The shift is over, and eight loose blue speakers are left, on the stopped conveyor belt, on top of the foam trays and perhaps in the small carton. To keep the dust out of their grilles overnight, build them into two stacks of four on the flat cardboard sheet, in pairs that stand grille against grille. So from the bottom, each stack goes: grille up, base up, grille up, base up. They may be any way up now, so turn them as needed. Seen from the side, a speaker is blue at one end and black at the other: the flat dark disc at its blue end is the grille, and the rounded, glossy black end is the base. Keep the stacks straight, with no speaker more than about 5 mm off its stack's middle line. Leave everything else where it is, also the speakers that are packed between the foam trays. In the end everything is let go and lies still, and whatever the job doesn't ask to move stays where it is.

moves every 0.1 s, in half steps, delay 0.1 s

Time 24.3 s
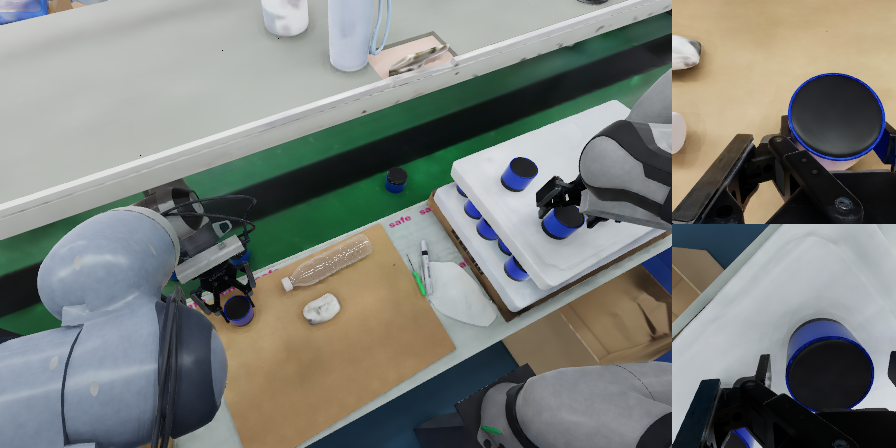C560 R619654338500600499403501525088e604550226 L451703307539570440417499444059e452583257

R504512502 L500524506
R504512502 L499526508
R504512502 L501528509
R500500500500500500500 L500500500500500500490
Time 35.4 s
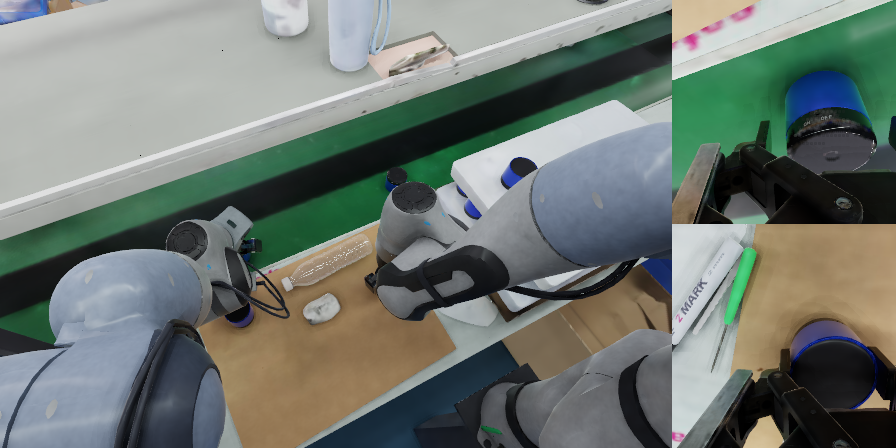C560 R536702326500600499423500436060e583548271 L441709352496592540401500490088e456572250

R499512502 L501502507
R500514500 L501500507
R500500500 L500500500
L500500500
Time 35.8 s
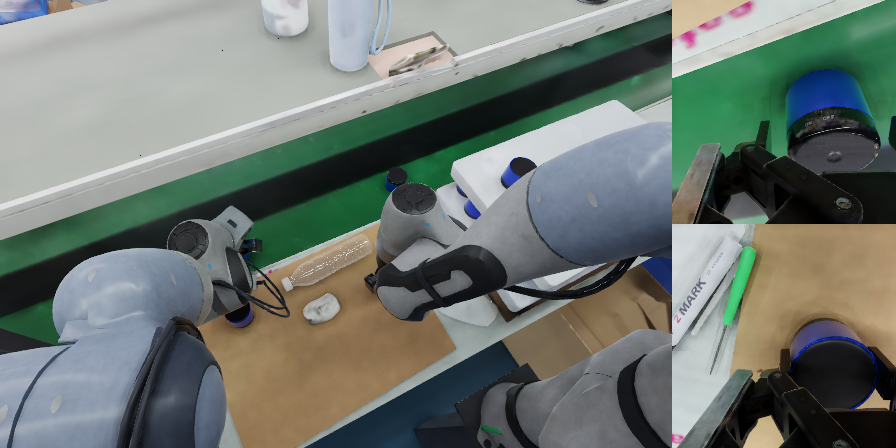C560 R536703327500600499423499436060e582549271 L441709353496591540401500490088e456573250

hold
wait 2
R500500500500500500528 L501500498500500500460
R500500500500500500529 L501500498500500500460
R500500500500500500529 L501500498500500500460
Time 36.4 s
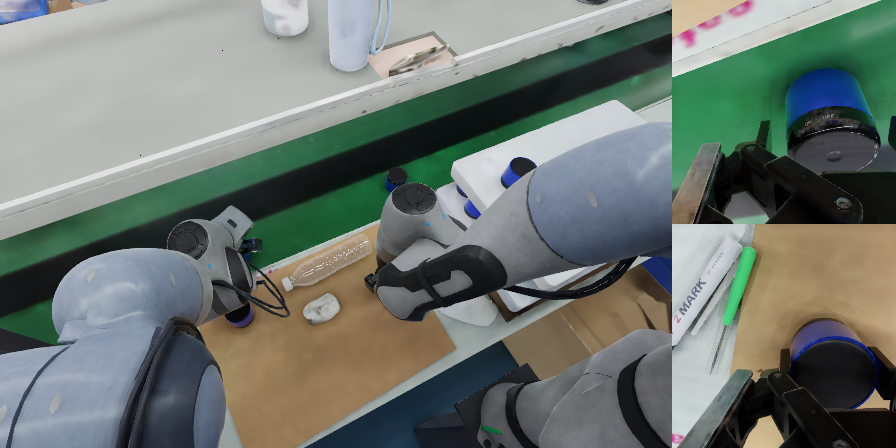C560 R536703327500600499423499436063e582549271 L441709353496591540401500490079e456573250

R500500500500500500522 L501500498500500500460
R500500500500500500510 L499502497500500500460
L499500497500500500460
L499500497500498500460
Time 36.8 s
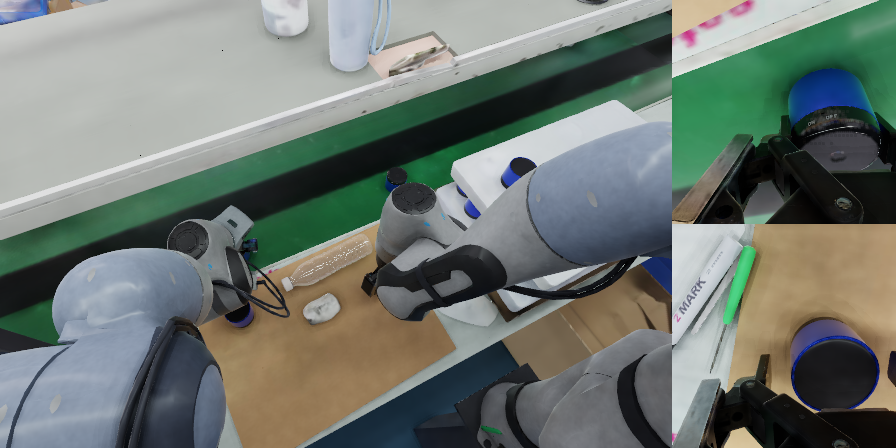C560 R536702327500600499423499436088e582549271 L441709353496591541400500490059e456573250

hold
hold
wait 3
R502480501 L500488494
R503458503502502501500 L502474490
